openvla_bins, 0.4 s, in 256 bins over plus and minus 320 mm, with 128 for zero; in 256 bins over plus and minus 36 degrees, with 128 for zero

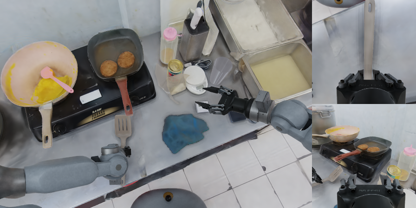R 167 -31 852, -77 -25 58, 50 -81 32, 61. L -148 197 1035, -1 2 100, -100 4 -1, 24. Camera 1064, 0 -36 -93

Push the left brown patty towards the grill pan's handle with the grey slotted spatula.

128 128 128 128 128 128 154 128 129 132 128 128 128 0
